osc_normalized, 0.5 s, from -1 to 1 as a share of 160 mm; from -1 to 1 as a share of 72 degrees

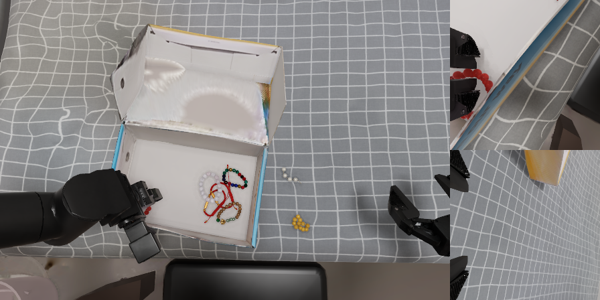R 372 -345 188, 79 19 -59, 25 -97 2, 82. L 326 252 43, 2 5 -100, -48 88 4, 13. Camera 292 9 856, 20 5 -98, 1 -100 -5

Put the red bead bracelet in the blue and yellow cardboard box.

[0.000, 0.000, 0.000, 0.000, 0.000, 0.000, -1.00, 0.003, 0.000, -0.022, 0.003, -0.001, -0.002, 0.31]
